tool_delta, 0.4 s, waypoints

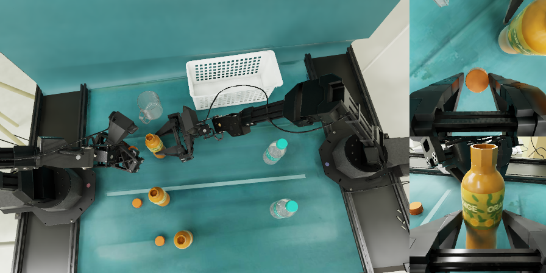R -162 758 248, -95 10 -29, -29 -1 96, 43. L -241 774 235, 26 90 35, 82 -2 -57, 27. Camera 844, -1 94 34, 100 2 0

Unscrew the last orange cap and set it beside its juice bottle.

R500500500500500500457 L478492531502497500473
